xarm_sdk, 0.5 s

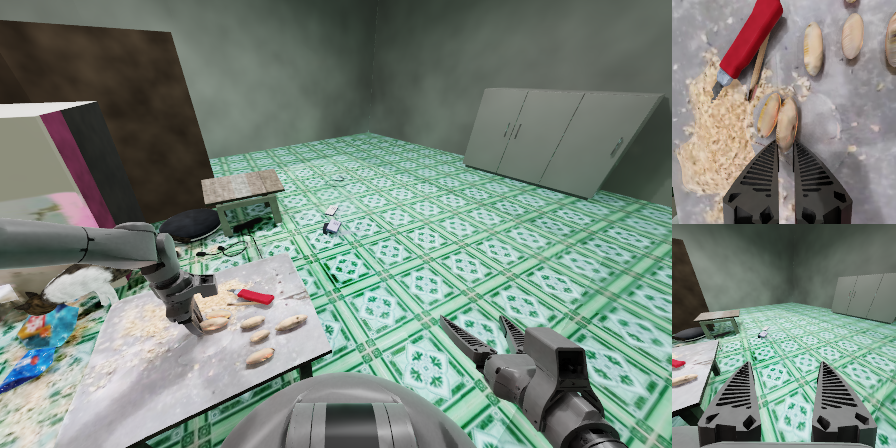R 343 -271 239, 93 0 -37, 0 -100 0, 119. L 472 458 20, 8 4 -100, -92 -38 -9, 26. Base. Camera 37 27 689, 84 0 -54, 0 -100 0
right.set_servo_cartesian([343.1, -270.9, 239.0, 179.6, -68.5, 0.3])
right.set_gripper_position(841)
left.set_servo_cartesian([471.8, 457.8, 19.5, -174.6, 0.4, -67.4])
left.set_gripper_position(184)
base.move(0.0, 0.0, 0.0)

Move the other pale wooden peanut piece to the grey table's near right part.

right.set_servo_cartesian([343.1, -270.9, 239.1, 179.6, -68.4, 0.3])
left.set_servo_cartesian([477.1, 430.0, 66.9, -174.8, -0.5, -65.2])
left.set_gripper_position(147)
base.move(0.0, 0.0, 0.1)
